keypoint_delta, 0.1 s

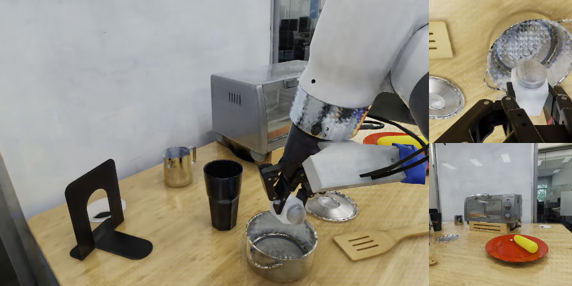R 119 290 390, -11 96 24, -97 -5 -24, 36. Camera 396, -1 41 91, 100 2 0

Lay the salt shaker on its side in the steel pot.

R490500488463493506533498521
